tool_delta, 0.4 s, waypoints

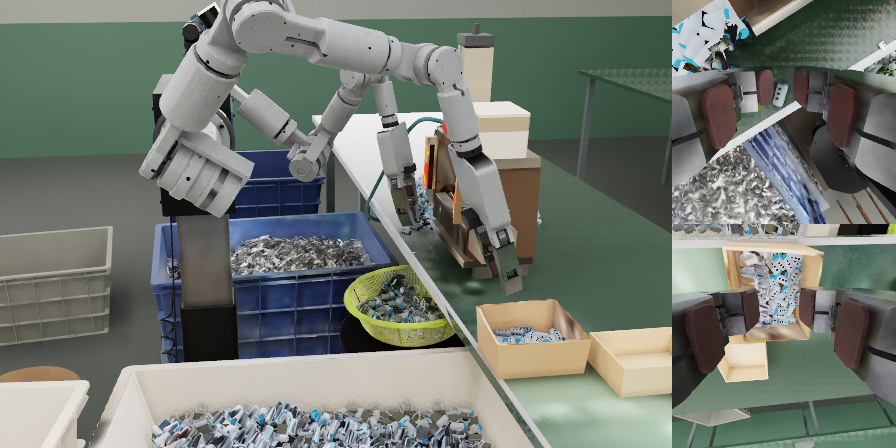R 329 595 1311, 32 94 12, -14 -8 99, 52. L 216 726 2009, 22 97 -9, -40 1 -92, 33. Camera 769, 0 34 94, 100 0 0

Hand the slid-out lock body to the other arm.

R500499500500500500501 L503498503496502516504
